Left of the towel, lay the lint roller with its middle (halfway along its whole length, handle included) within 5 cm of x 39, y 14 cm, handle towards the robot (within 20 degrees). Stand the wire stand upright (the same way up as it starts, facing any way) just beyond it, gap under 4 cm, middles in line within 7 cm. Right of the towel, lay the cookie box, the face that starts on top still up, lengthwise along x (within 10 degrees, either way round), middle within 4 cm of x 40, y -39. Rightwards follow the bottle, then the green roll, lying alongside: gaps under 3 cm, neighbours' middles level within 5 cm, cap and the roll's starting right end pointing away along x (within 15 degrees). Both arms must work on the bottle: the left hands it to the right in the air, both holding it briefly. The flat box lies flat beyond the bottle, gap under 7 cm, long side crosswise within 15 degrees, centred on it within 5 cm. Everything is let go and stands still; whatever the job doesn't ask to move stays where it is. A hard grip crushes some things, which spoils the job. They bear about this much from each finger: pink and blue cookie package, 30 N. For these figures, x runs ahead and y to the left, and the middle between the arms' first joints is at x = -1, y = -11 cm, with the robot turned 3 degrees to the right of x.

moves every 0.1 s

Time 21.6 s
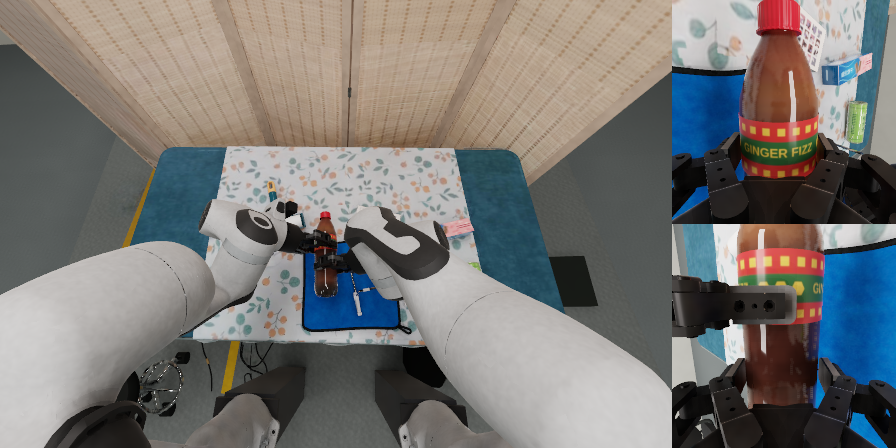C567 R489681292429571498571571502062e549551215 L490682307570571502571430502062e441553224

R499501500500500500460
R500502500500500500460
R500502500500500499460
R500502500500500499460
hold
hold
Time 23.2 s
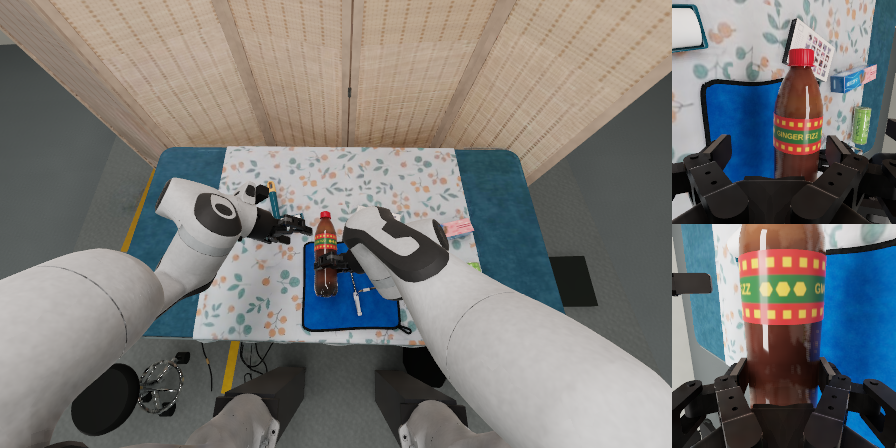C567 R488679292430571498571570502059e551551213 L472672314562578503578438506080e437551218

R516461497500500496490 L471534549496497520488
R533461492500500490490 L470533548496496520494
R553476488500501484490 L464526546497495520489
R559489487501500481490 L465526546497494520494
R563500486500500479490 L468529547497494520488
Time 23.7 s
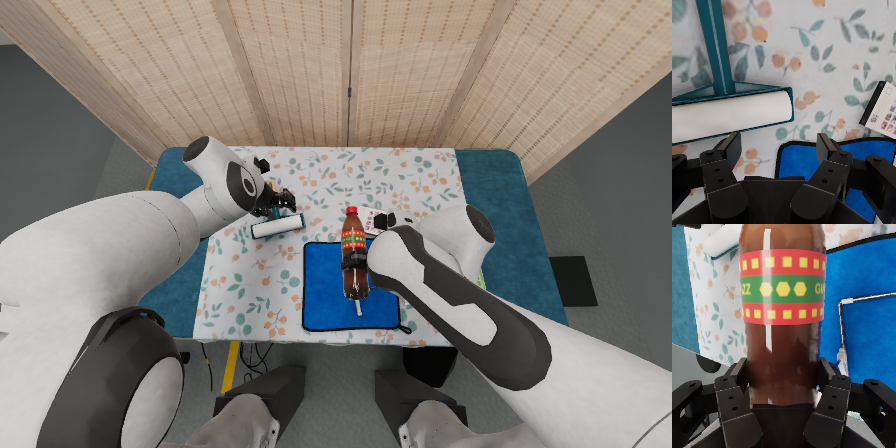C567 R511666288449586498586551503059e568548194 L455687339530595501594470517066e439561240

R561498487500500480490 L467530547497495520493
R561494488501500480490 L469526543498495518489
R562495488501500480490 L471523539499495517495
R561496487500500480490 L478517528499497513494
R560497487500500480490 L486513520499498509500
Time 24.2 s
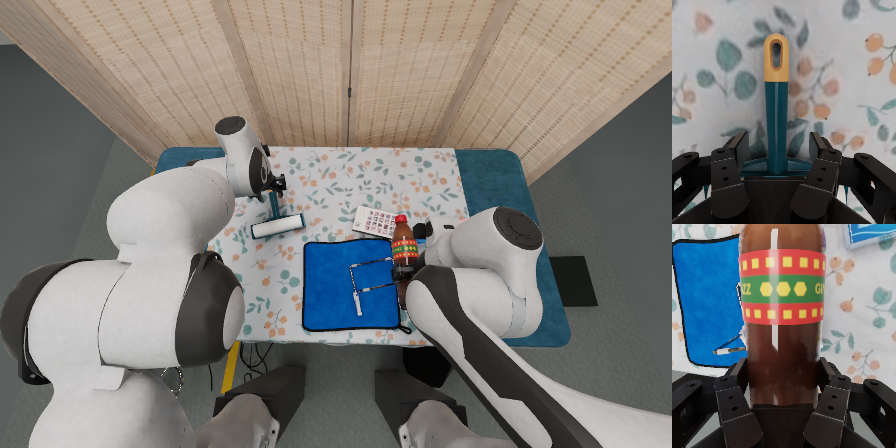C567 R544665281483599499599517503058e571549177 L441698358502600500597498526053e445575256

R561496488501500480490 L493506509499499504500
R560496489501500480490 L496503502
R561498488501500480490 L499502499
R560500489501500480490 L499503499
R549521491501500484490 L499503499
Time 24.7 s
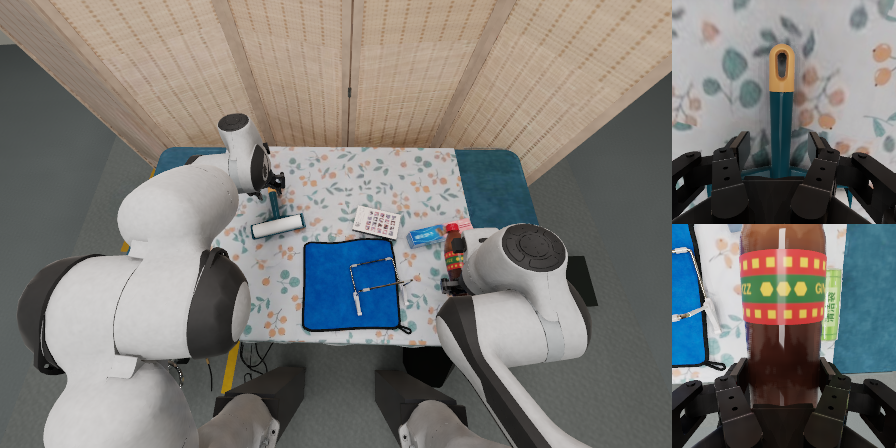C567 R577665275519598500598481503058e565551170 L440699360500600499596500527052e446577257

R539539494501500487490 L499503499
R518558499501499493490 L499502500
R505561503
R498558506
R501556504
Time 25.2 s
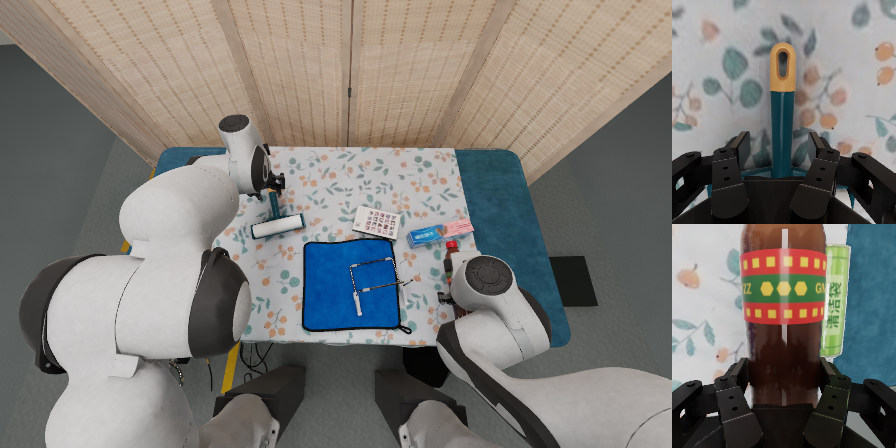C567 R584694273528596500596472503058e563548196 L440699360500600499596500526052e446577257

R501544504
R500533505
R499518505
R499513503
R499506501
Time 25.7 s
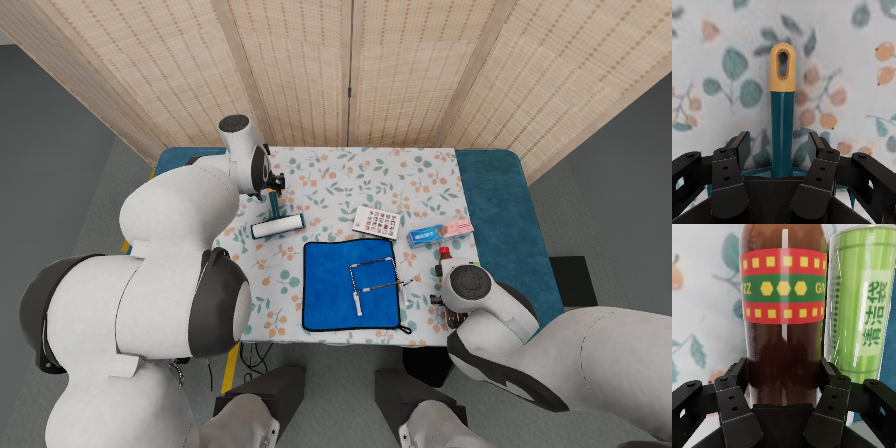C567 R584708274528596500596472503059e568551216 L440699360500600499596500526052e446577257

R500502502
R499501501500500501514
R499501501500500501512
R499501501500500501512
R498502500500500501506
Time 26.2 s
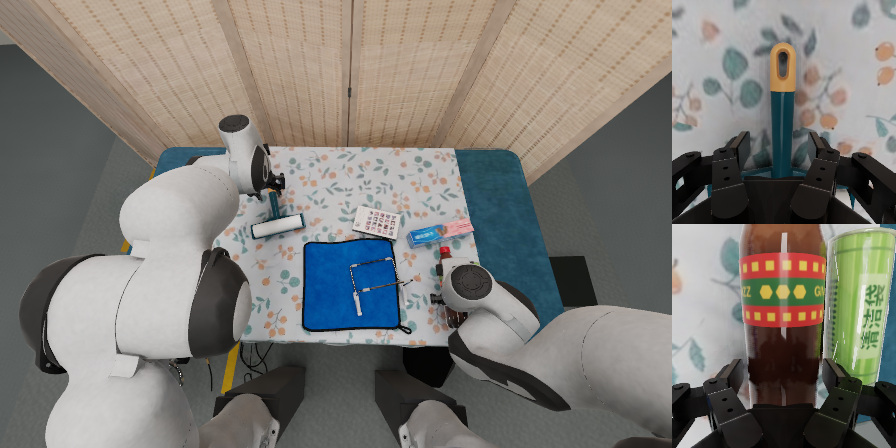C567 R585708274528596501596472503071e568551217 L440699360500600499596500526052e446577257

R498502499
hold
hold
hold
R497489500 L502509499
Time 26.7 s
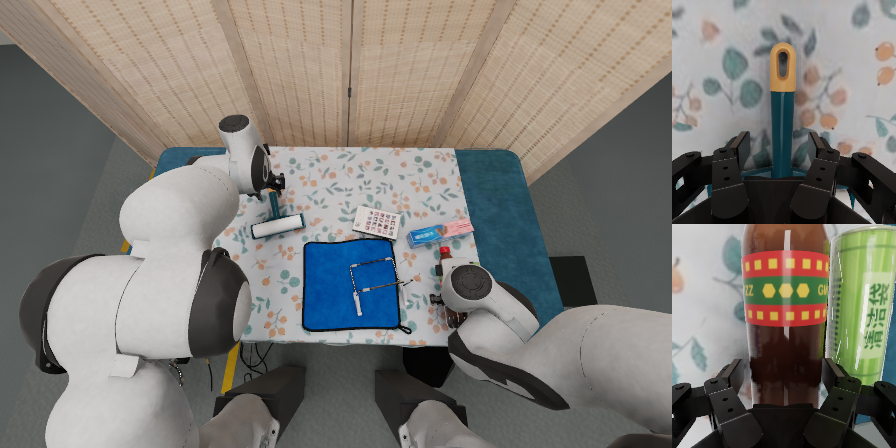C567 R584708274527596501596473503070e567551214 L440700360500600499596500526052e446577258

R493477500 L503519499
R495458499500500503500 L503525500
R498449497499500507500 L502524501
R512451497499500514512 L501516501
R520459498499499518512 L501512501
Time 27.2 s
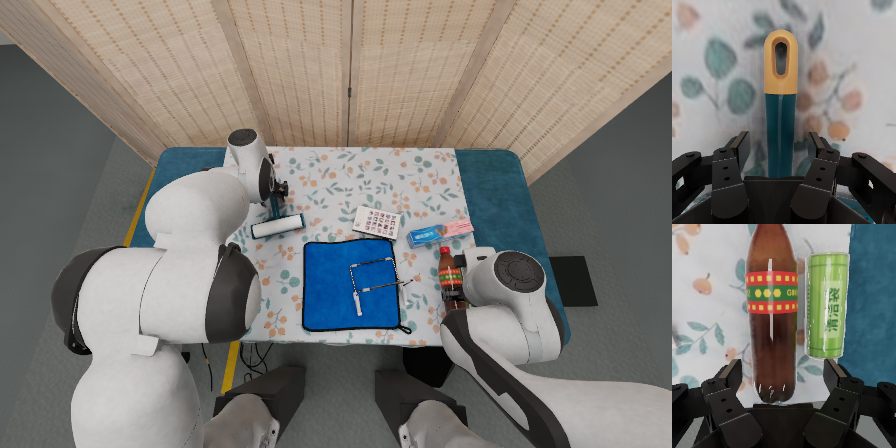C567 R586686274514599501599486502077e563547188 L440711359499600499597501526052e447582261

R521474499499499516512 L501506501500499499460
R515483501499500511500 L501502502500499499460
R502494501499500505500 L501499501500500499460
L502499501500500499460
R498500500 L501500500500500499469
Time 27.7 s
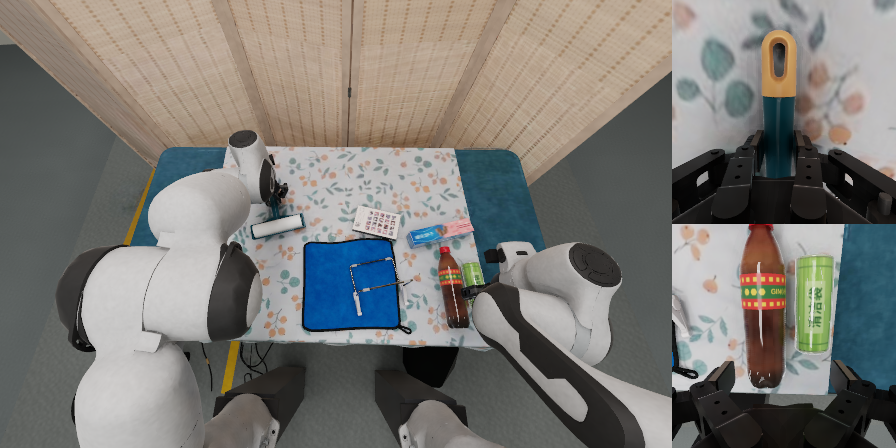C567 R591680274500600500600500503085e567548182 L440712359499600500596501526025e447583262

L501500500500499499475
L501488500500500499475
L502477499500500500475
L501471499
L499475498
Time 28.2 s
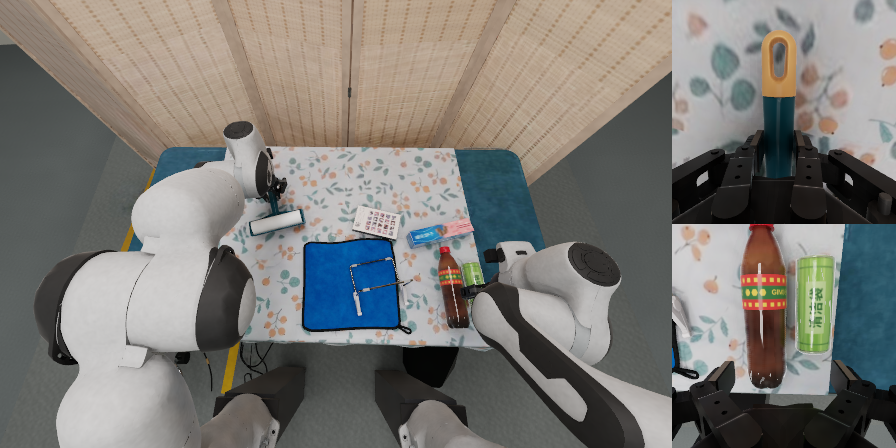C567 R591680274500600500600500503085e567548182 L441703360500600500596500527025e446579259

L498490499
L498498499
hold
hold
hold
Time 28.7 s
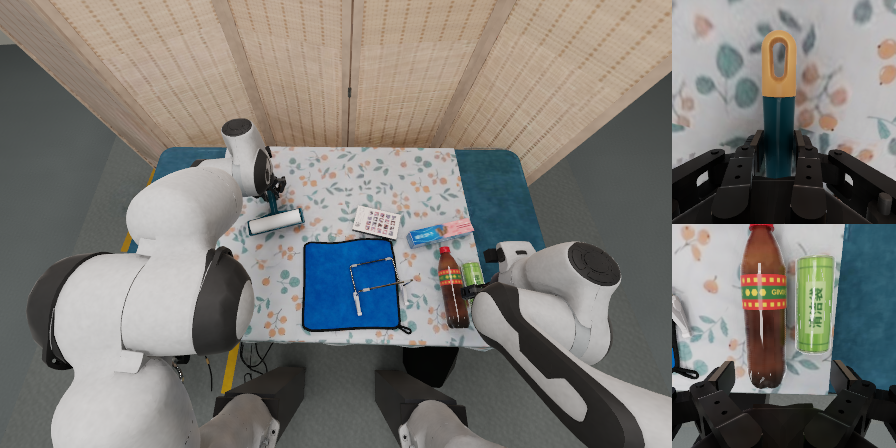C567 R591680274500600500600500503085e567548182 L440702359500600500596500527025e446578258

hold
hold
hold
L500499494500507500490
L499499489500514500490
L499499481500522499490
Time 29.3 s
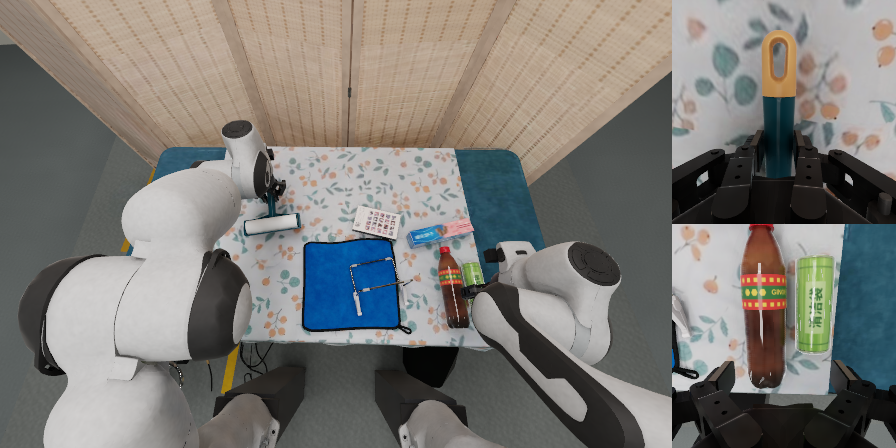C567 R591680274500600500600500503085e567548182 L440701356499600499599501511025e446576256

L497500478500527499490
L497500475500530499490
L498500475501532499490
L499500475501532499490
L498500474500532499490
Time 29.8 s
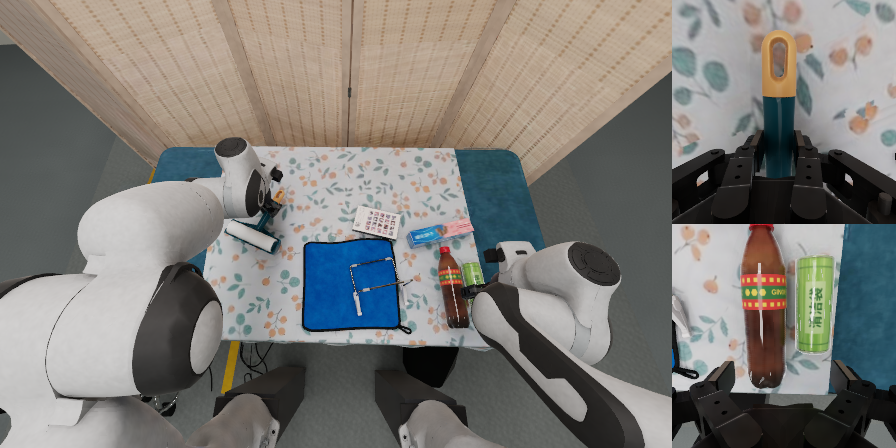C567 R591680274500600500600500503085e567548182 L439701344500600499588500453025e441568250

L497500474500532500490
L497499475501531500490
L498499475501531499490
L498499474500532499490
L497499475500532499490
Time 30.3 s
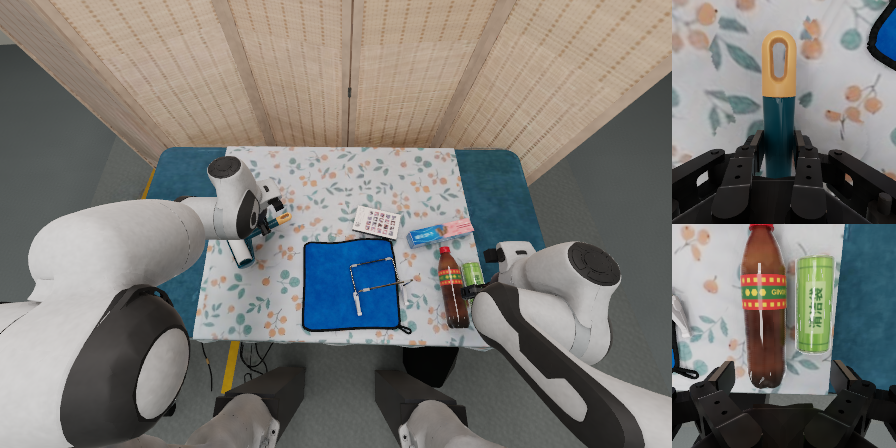C567 R591680274500600500600500503085e567548182 L438701330500600499545500411025e437562242

L498500475500532500490
L498500475500532500490
L498499475501532499490
L497499475501532499490
L497499474501531499490
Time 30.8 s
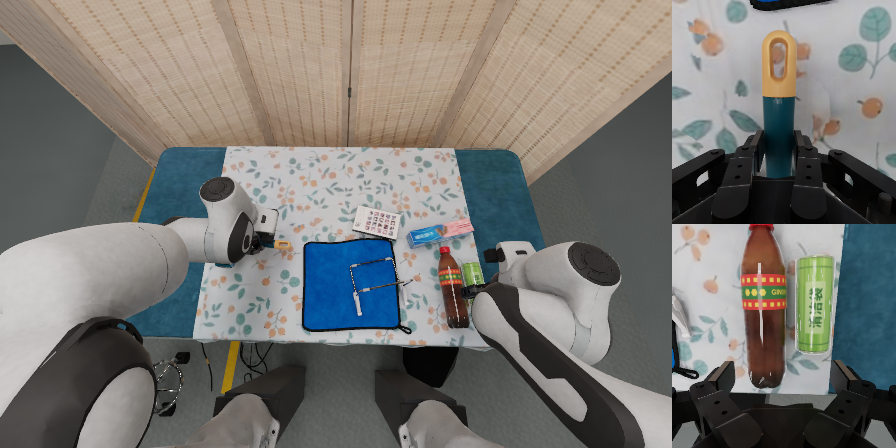C567 R591680274500600500600500503085e567548182 L437701317500600500484500401025e434557234

L498499475500532500490
L498499476500532500490
L497499475500531500490
L497500475501532499490
L498499475501532499490
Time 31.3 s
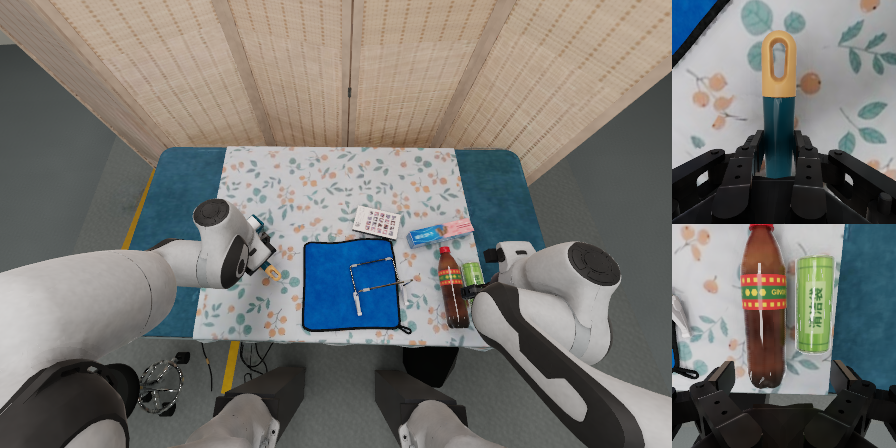C567 R591680274500600500600500503085e567548182 L436701303499600499430499429025e434554226

L498499475501531499490
L498500475500532499490
L498502475500532499490
L497505477500530499490
L498508478501529500490
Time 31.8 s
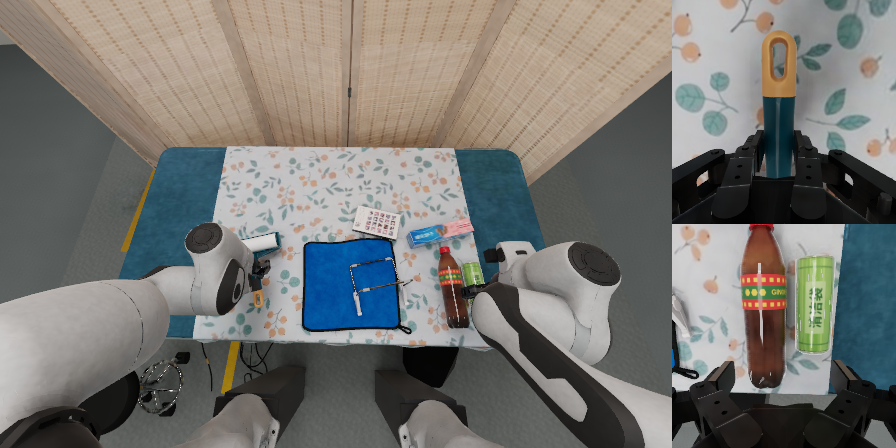C567 R591680274500600500600500503085e567548182 L435703290500600499402500482025e434551221

L499515485501520500490
L499521491501511500490
L499520499501505499490
L498515501
L499505502
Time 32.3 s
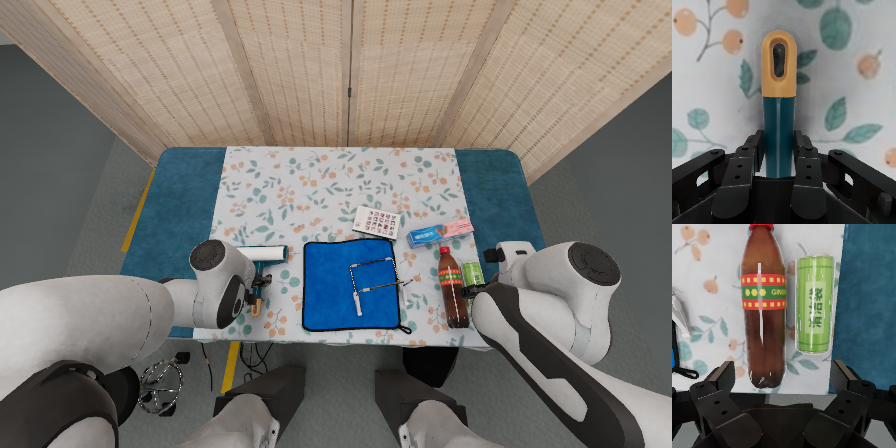C567 R591680274500600500600500503085e567548182 L434711286501600500400501497025e432554227

hold
L501500502500500500530
L500500501500500500530
L500501501500500500530
L500501500500500500522
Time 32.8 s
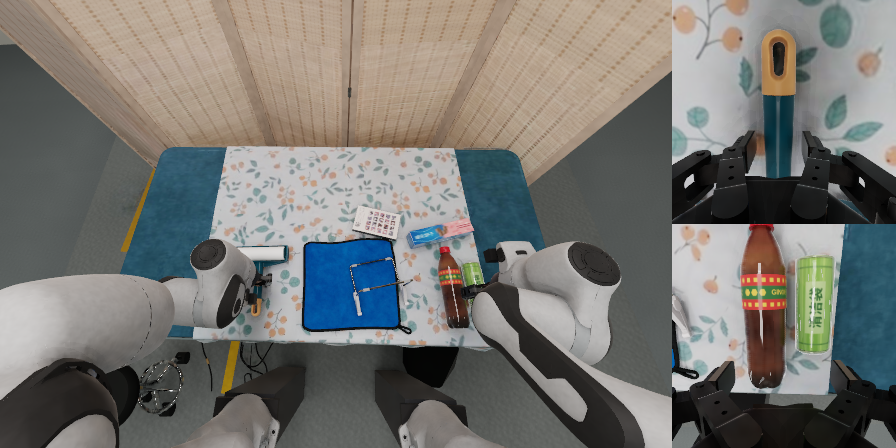C567 R591680274500600500600500503085e567548182 L434711287500600500400500497045e432554227

L500501500500500500514
L500500500500500500505
hold
hold
L500486500
L500472500
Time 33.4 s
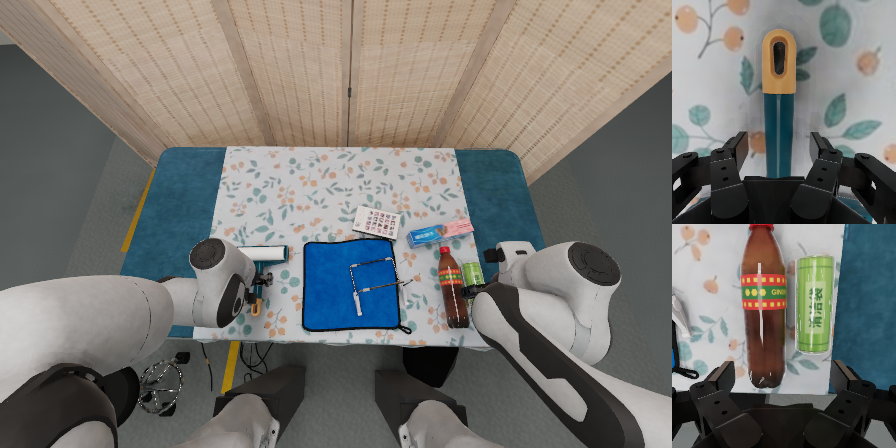C567 R591680274500600500600500503085e567548182 L434708287500600500400500497055e433553223

L502450498499499500500
L505440496499498500500
L525444496500488500500
L542454495500478500500
L560474494499472500495
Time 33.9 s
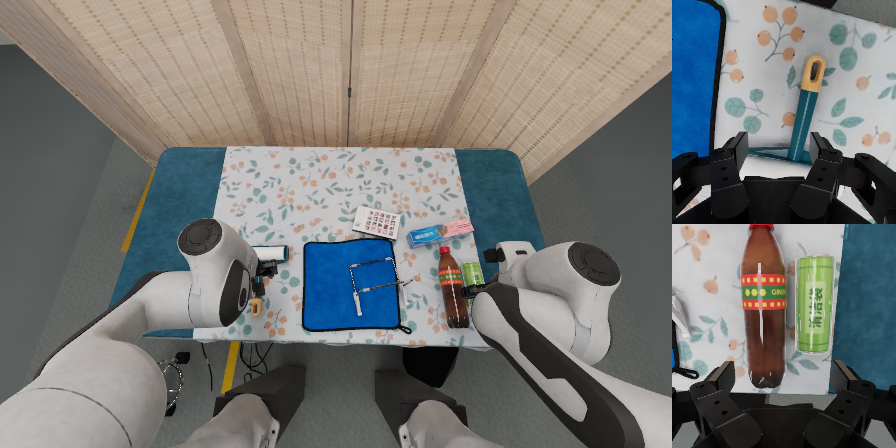C567 R591680274500600500600500503085e567548182 L447682287500600501404500473054e444548194

L564485494499469500495
L565492495499468500494
L565491495500467500500
L564489496500467500495
L564490495499468500500
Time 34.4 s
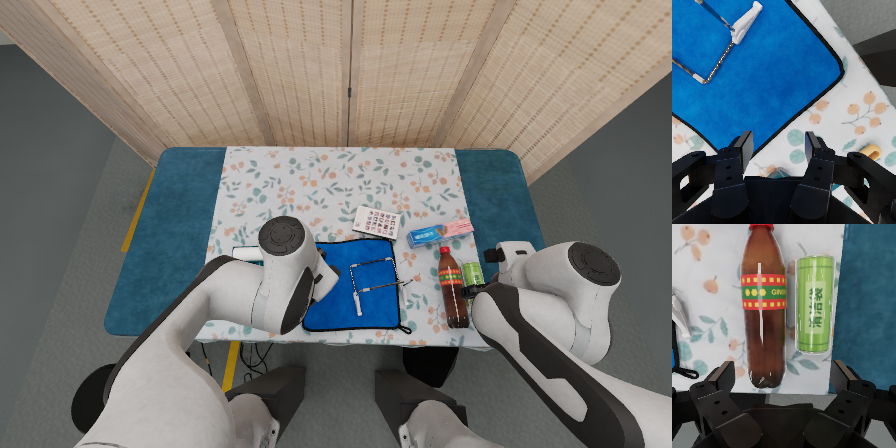C567 R591680274500600500600500503085e567548182 L481676284500600501438501421045e450549190

L564491495499468500495
L564491496499467500500
L563490496500467501495
L560491497499469501500
L537495498499481501500
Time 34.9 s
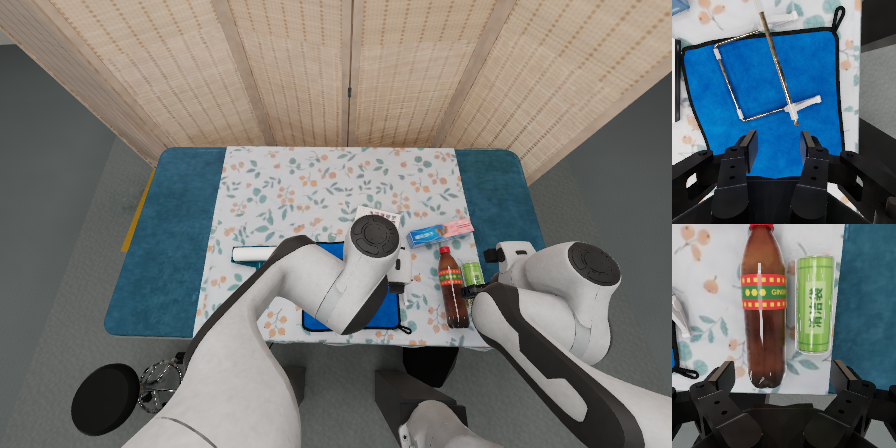C567 R591680274500600500600500503085e567548182 L514670282500600500491500400039e452549199

L535498499499482500500
L538499498500476500500
L536498497500485501500
L518506499500493501500
L506514501500493501500
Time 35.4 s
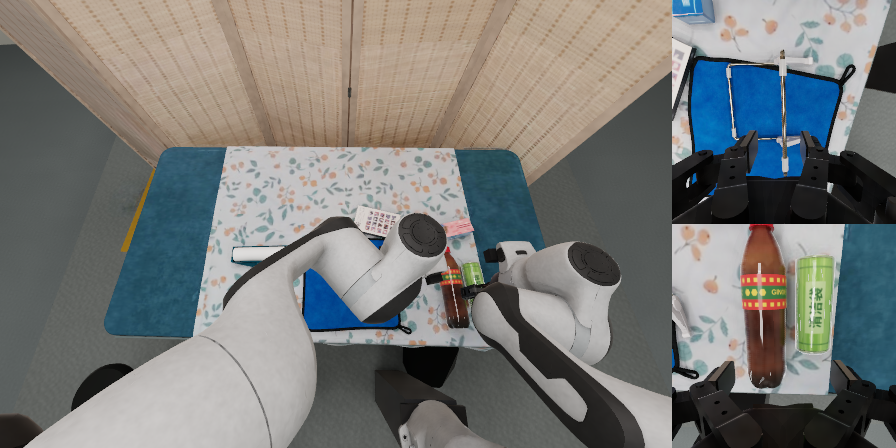C567 R591680274500600500600500503085e567548182 L528671282500600500519500402039e450550213

L508512499500496500500
L504503499
L498497502
L498499499
L499500498
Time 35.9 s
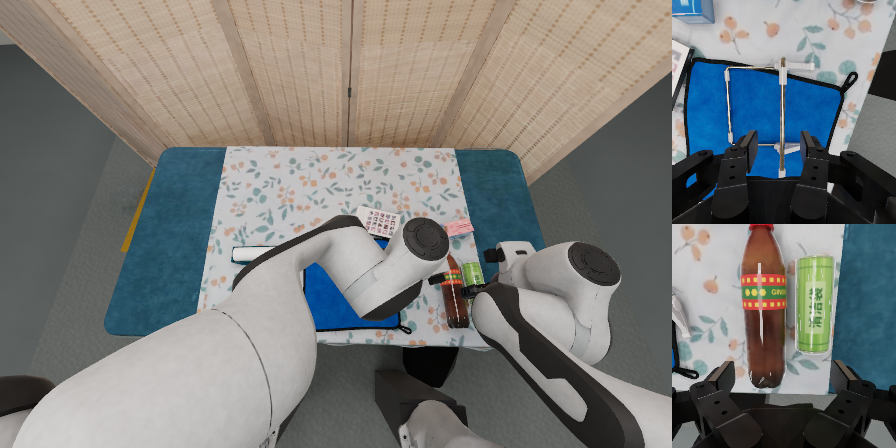C567 R591680274500600500600500503085e567548182 L530673282500600500521500402039e449552218

hold
hold
hold
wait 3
L499512500500502500500
L497524499500504500500
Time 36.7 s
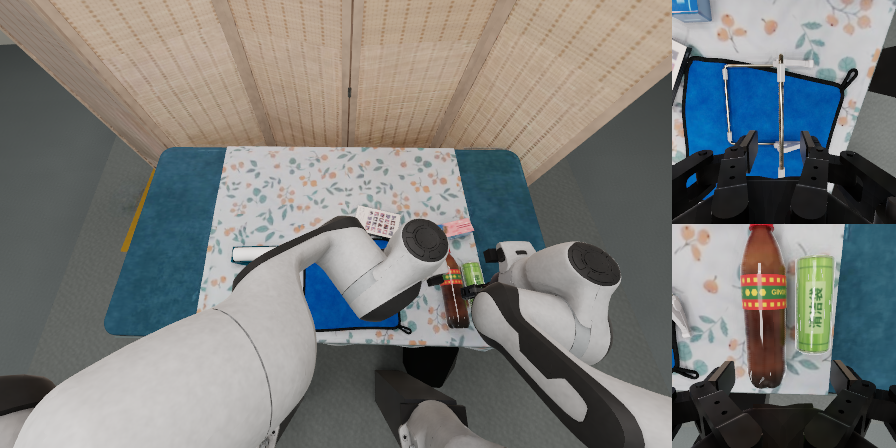C567 R591680274500600500600500503085e567548182 L529676281499600500519500402039e449552219

L499528500
L501522502
L502508503501500500461
L502502501501500500461
L501500501500500500464
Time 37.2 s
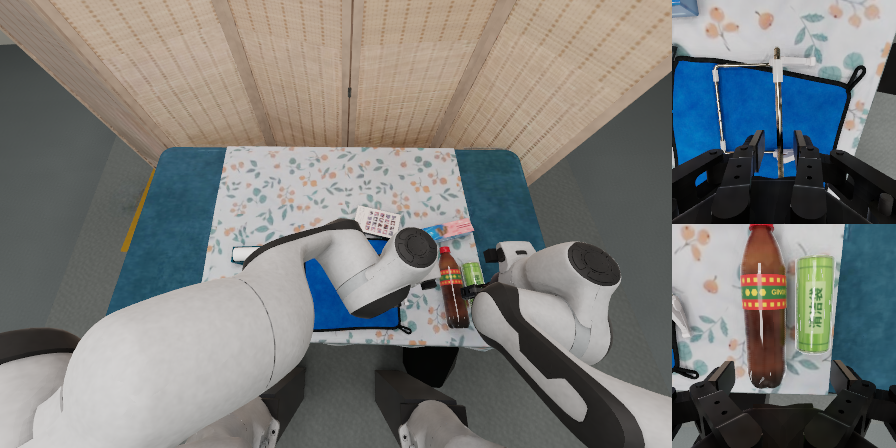C567 R591680274500600500600500503085e567548182 L529683281500600500518500402023e448554226

L501500501500500500473
L501501501500500500482
L501501500500500500491
L500489500500500500494
L500477500500500500494
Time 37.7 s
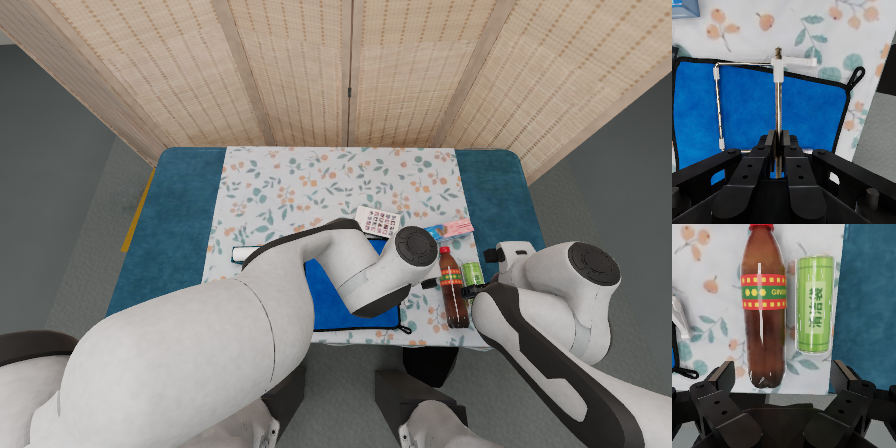C567 R591680274500600500600500503085e567548182 L529680281500600500518499402006e448554225

L500471500500500500494
L500475499
L500490499
L498498501
hold
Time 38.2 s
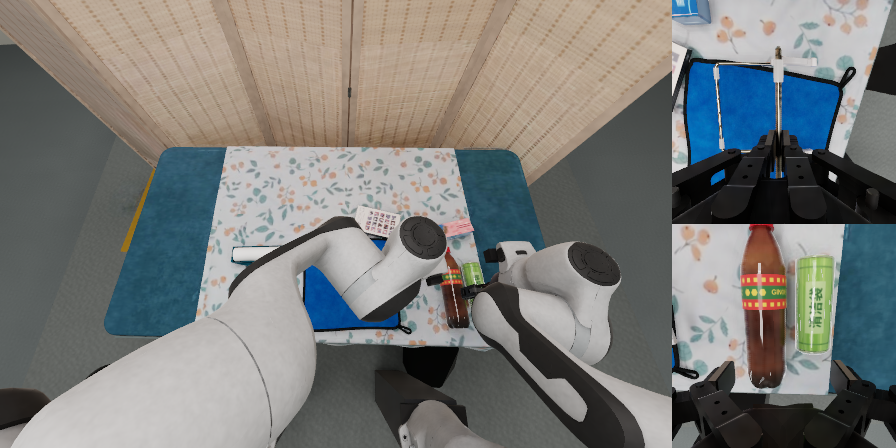C567 R591680274500600500600500503085e567548182 L529673281500600499518499402006e449551215

hold
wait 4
L493491504
L485482509
L464482520500501501494
L451490526500503500494
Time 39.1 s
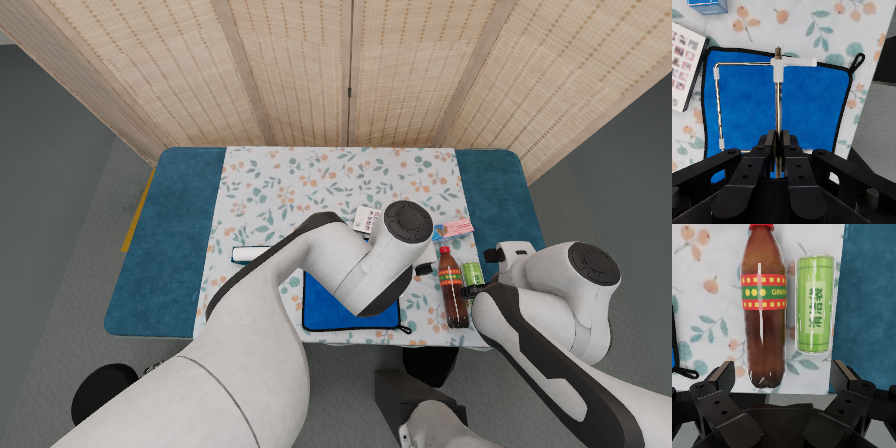C567 R591680274500600500600500503085e567548182 L519667287499600500516500401006e451550208

L442499532
L443499533500502499494
L446497531500503500494
L446496531500503500494
L443497532500503500494
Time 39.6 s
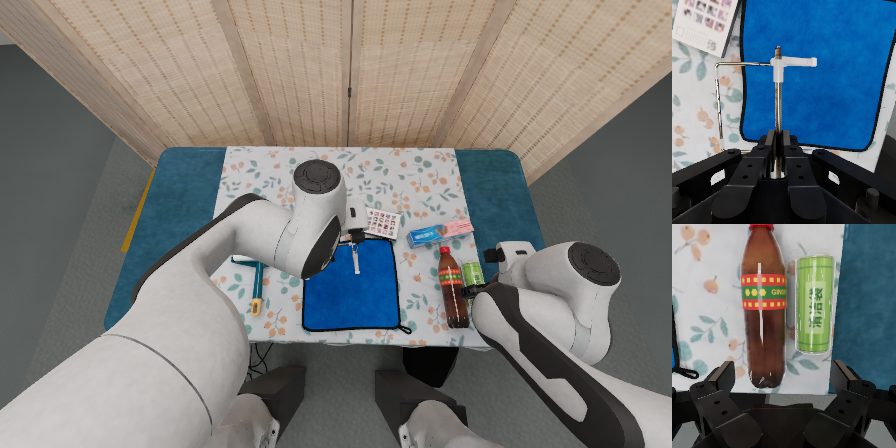C567 R591680274500600500600500503085e567548182 L488666305500600500512500401006e448549207

L444497533
L446497533499503500494
L446497533499503500494
L445497534499503500494
L445497534
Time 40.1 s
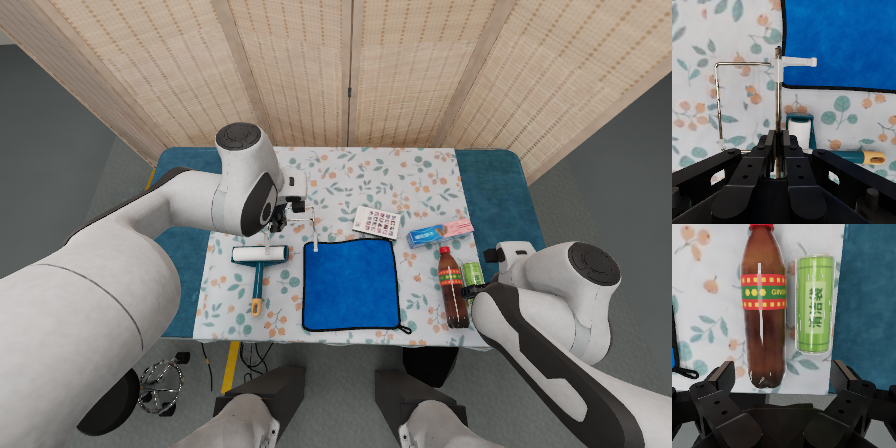C567 R591680274500600500600500503085e567548182 L457665323500600500507500400006e439550217

L445499533500502500494
L445500534500503500494
L455519527
L465536523499502500494
L484543512
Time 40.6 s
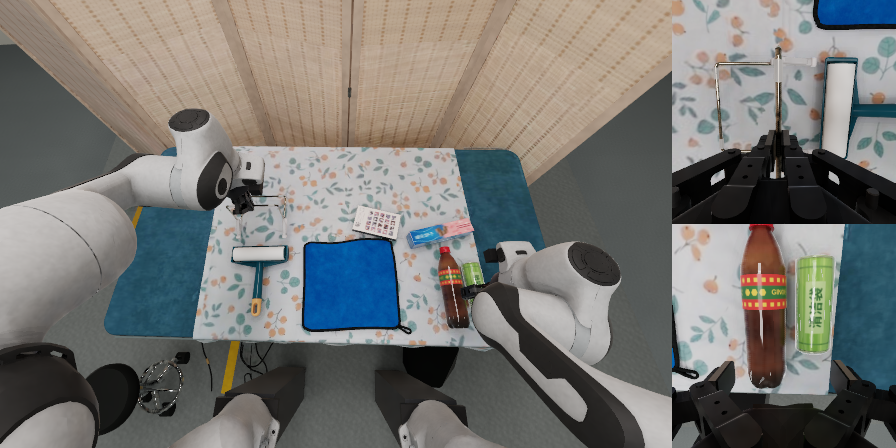C567 R591680274500600500600500503085e567548182 L433675337501600499503499400006e426556231

L495536505
L502520500
L502514500
L499507501
L498502500
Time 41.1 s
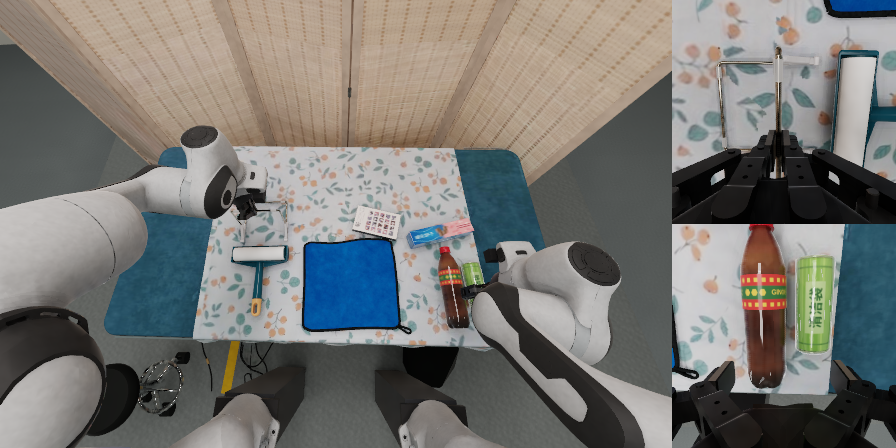C567 R591680274500600500600500503085e567548182 L433684337500600500503500400006e423560236

L500501499500500500538
L500501499500500500538
L500501499500500500537
L500501499500500500528
L500500499500500500520
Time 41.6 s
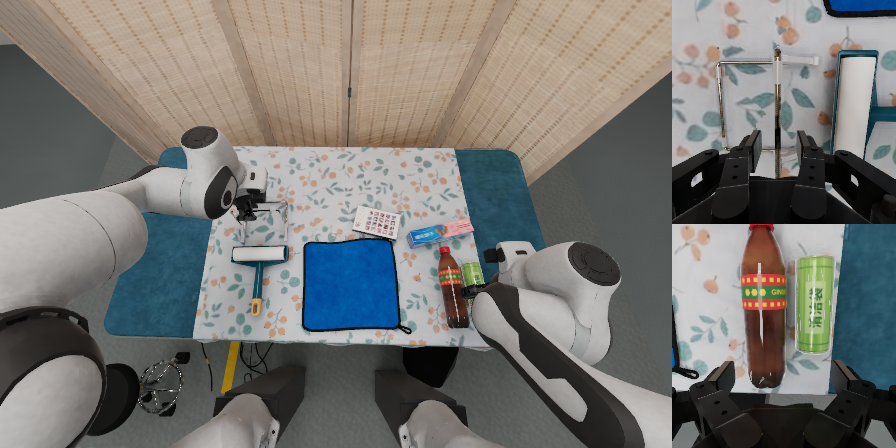C567 R591680274500600500600500503085e567548182 L433684337500600500503500400036e423560236

L500500500500500500511
hold
hold
hold
R498503510500507500500 L500487500
R497505520500514500500 L500473500
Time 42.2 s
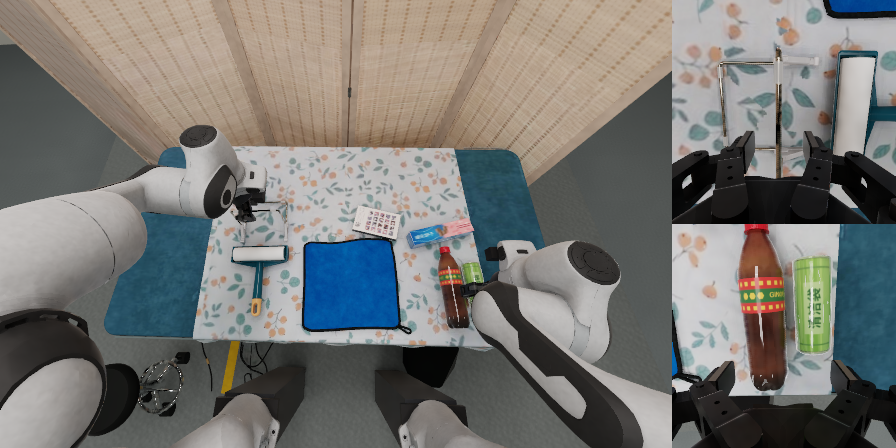C567 R591680276500600500600500495085e567548185 L433681338500600501503501400044e424559235

R494510536500522500500 L491458499499500500523
R493512544499528500500 L484454498499500500523
R492512549499530500500 L480467498499500500539
R492512549500531500500 L484480498499500500530
R493512549500532500500 L495495499499500500522
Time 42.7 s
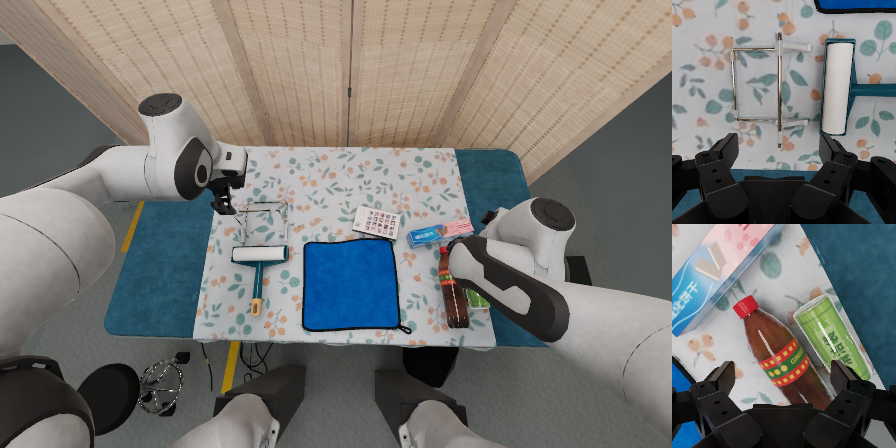C567 R587686299500600500582500443085e566550210 L425664337500600500503500400076e427554227

R492513548500532500500 L498499500500500500513
R492513550500532500500 L501501500500500500505
R491513550500532500500 L500500500
R492515545499529501500
R493517542499526501500
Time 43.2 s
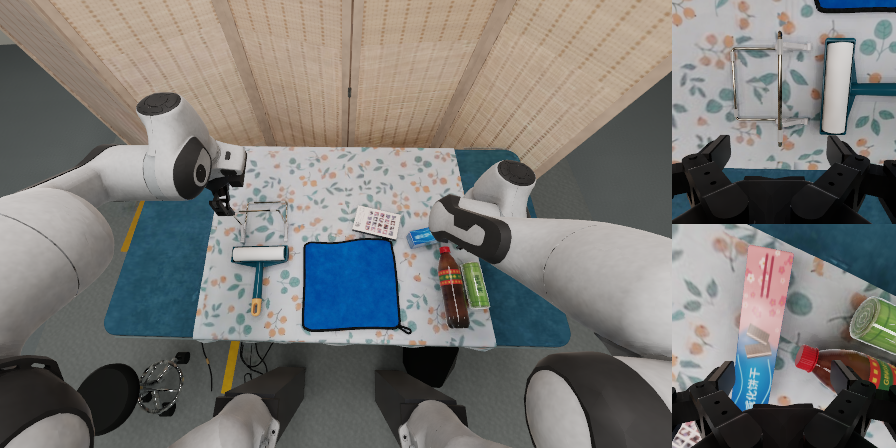C567 R583693324500600500536500407085e563558232 L425664337500600500503500400084e427554227

R495518527500517501500
R497519515500509500500
R499511504500504500500
R500504503
R499499502
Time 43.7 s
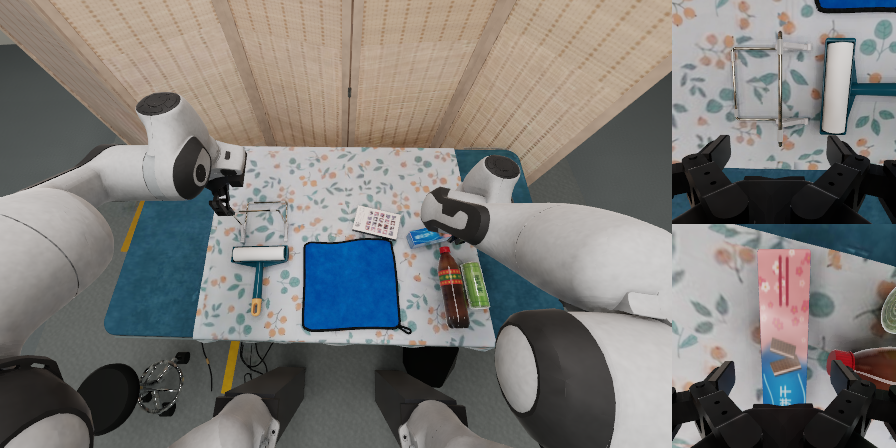C567 R582698329501600500524500403085e562563240 L425664337500600500503500400084e427554227

hold
hold
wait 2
R510502502500500500489
R520503504500500500489
R519511504500500501490
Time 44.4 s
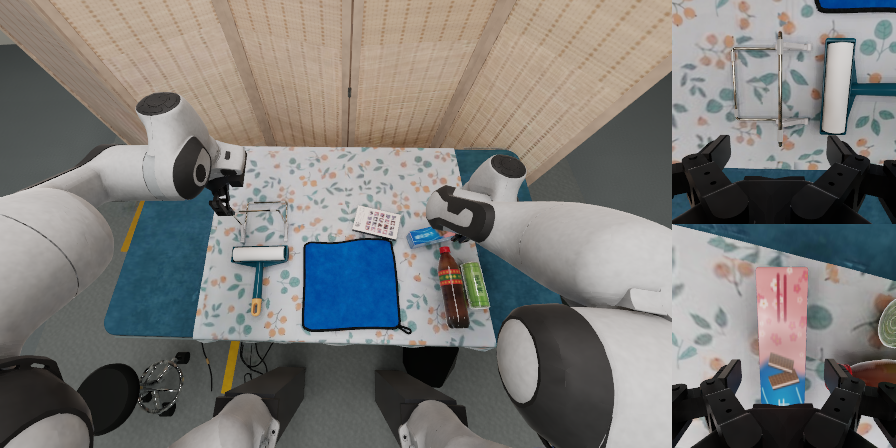C567 R587699330501600500524500403074e563564241 L425664337500600500503500400084e427554227

R509518502
R498520502
R498515503
R500506502501500500472
R501501501501500500472
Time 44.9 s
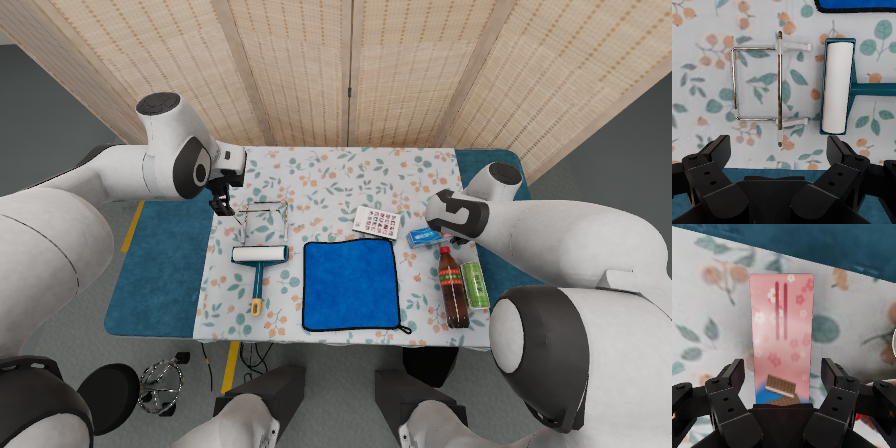C567 R588706330500600500524500403064e564567245 L425664337500600500503500400084e427554227

R500500500500500500475
R499500500500500500484
R499485500500500500493
R500470500
R500450499
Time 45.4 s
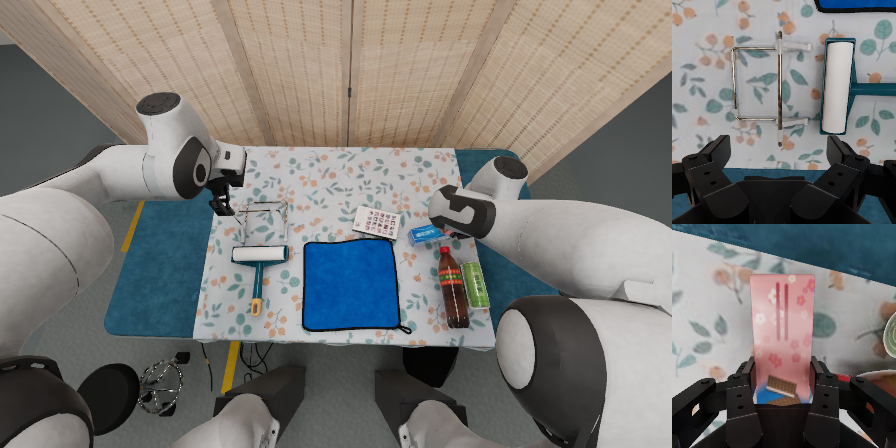C567 R588698331500600500525500403044e564564242 L425664337500600500503500400084e427554227

R500443498
R500456498
R500471499
R501490500
R501497501
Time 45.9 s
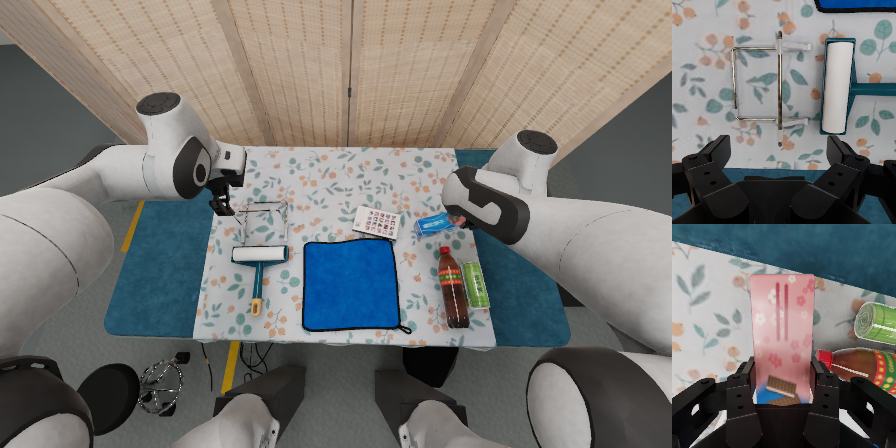C567 R588681331500600500524500403044e564557231 L425664337500600500503500400084e427554227

hold
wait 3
R496501494500493500500
R491502487500485500500
R484504477500477500500
R482503473501471500500
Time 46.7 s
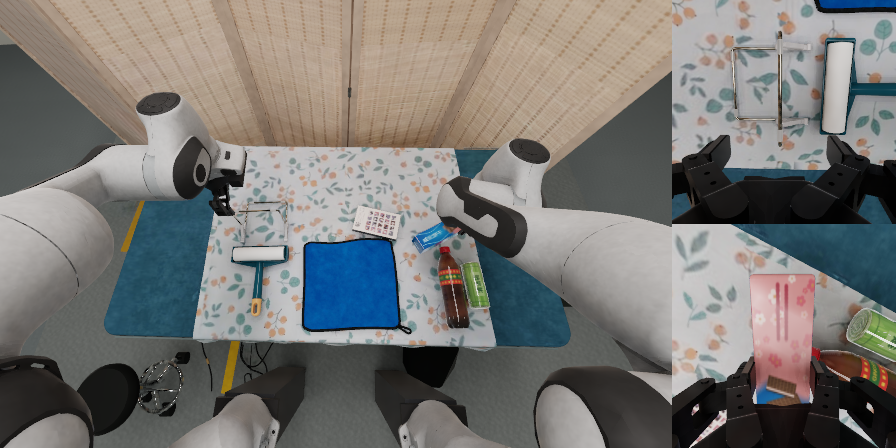C567 R583682324501600499550499414044e564555227 L425664337500600500503500400084e427554227

R480504470501468501500
R480504470501467501500
R480505470500467500500
R480505471501467500500
R480505470501468500500
